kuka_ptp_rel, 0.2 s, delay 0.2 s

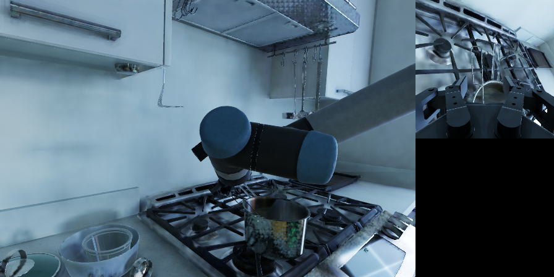R joints -147 -56 86 -126 -149 35, 622 309 210, 52 -69 -51, -33 -71 63, 52. Camera 228 743 371, 76 -64 -8, -64 -77 4

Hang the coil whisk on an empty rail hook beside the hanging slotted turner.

PTP_REL {A1 0.08, A2 0.63, A3 -0.65, A4 0.06, A5 -0.36, A6 -0.25}
GRIP(52.0)
